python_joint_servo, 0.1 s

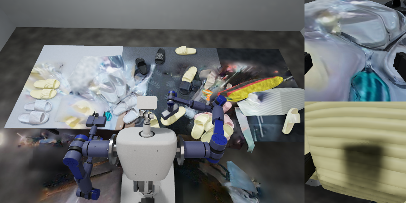R joints 20 72 17 -107 64 109 47, 352 -190 147, 5 -10 -99, 55 -83 11, 68. L joints 72 92 -80 -124 23 29 -16, 383 437 143, 94 1 -35, 0 -100 -2, 82. Camera -183 -27 1412, 48 0 -88, 1 -100 1
right.servo_j([0.346, 1.253, 0.298, -1.871, 1.121, 1.909, 0.821])
right.gripper.move(0.068)
left.servo_j([1.256, 1.600, -1.388, -2.168, 0.399, 0.509, -0.283])
left.gripper.move(0.082)

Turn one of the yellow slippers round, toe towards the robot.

right.servo_j([0.378, 1.193, 0.243, -1.962, 1.131, 1.839, 0.495])
right.gripper.move(0.027)
left.servo_j([1.257, 1.596, -1.392, -2.167, 0.395, 0.507, -0.284])
